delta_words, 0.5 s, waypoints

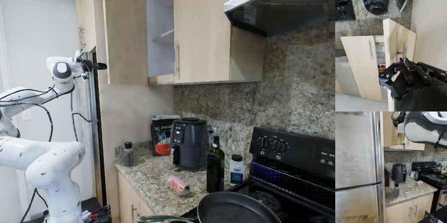R -380 -153 1132, 89 2 46, -46 2 89, 13. Camera 552, 0 13 99, 100 2 0

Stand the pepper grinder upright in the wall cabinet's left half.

R right 1 down 2 near 3 tipaway 1 cw 2 open 27
